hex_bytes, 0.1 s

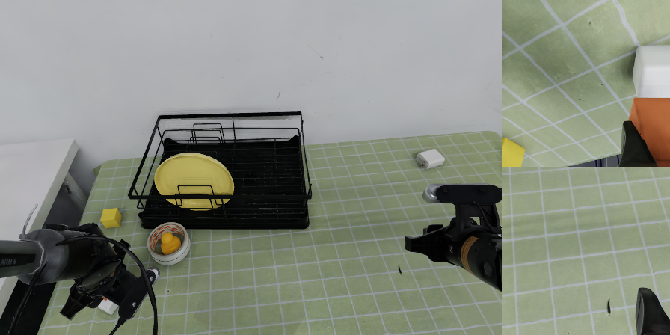R 285 478 275, 7 75 66, 100 -4 -6, 21. L -319 572 242, -38 90 20, -45 1 -89, 32. Camera 651, -4 73 68, 100 6 0

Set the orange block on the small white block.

800800800800800800CAA7FB8138207F38017E5CB1
